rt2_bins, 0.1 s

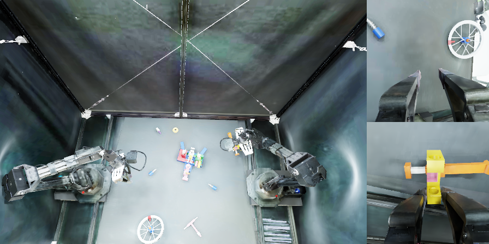R 221 -344 67, 4 1 -100, 96 29 4, 17. L 4 240 163, -36 -48 -80, -88 -12 47, 26. Camera -202 5 1269, 43 -2 -90, 2 -100 3

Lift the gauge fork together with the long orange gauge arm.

0 120 133 134 131 130 128 255 128 126 129 123 120 125 145
